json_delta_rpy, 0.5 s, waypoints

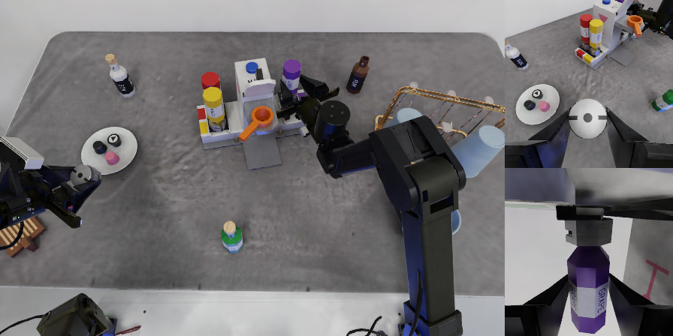R 556 -79 112, 91 43 0, -43 90 -1, 41. L 234 294 225, 65 -45 -61, -56 -83 1, 39. Camera -1 -3 726, 46 2 -89, 2 -100 -1

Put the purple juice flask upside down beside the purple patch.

{"right": {"position": {"x": 0.4, "y": 0.2, "z": -0.7}, "rotation": {"roll": 0.1, "pitch": -0.1, "yaw": 0.4}, "grip": 0.57}, "left": {"position": {"x": 0.2, "y": -0.3, "z": 0.1}, "rotation": {"roll": 0.0, "pitch": -0.1, "yaw": 0.0}, "grip": 0.00}}
